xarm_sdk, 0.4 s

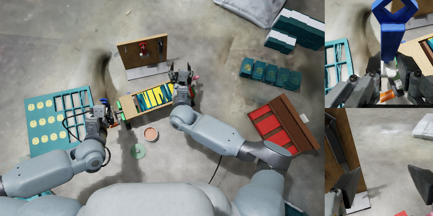R 588 -108 237, 92 -5 -38, -5 -100 -1, 65. L 385 215 279, 71 -1 -70, -2 -100 0, 20. Camera 126 -12 1329, 23 -1 -97, -3 -100 0
right.set_servo_cartesian([588.3, -108.0, 237.2, -179.1, -67.7, -3.9])
right.set_gripper_position(548)
left.set_servo_cartesian([385.1, 215.1, 279.0, -179.8, -45.3, -1.3])
left.set_gripper_position(166)

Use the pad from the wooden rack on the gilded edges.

right.set_servo_cartesian([559.5, -163.2, 238.0, -179.1, -63.6, -14.1])
right.set_gripper_position(551)
left.set_servo_cartesian([385.3, 214.9, 279.1, -179.8, -45.4, -1.2])
left.set_gripper_position(0)
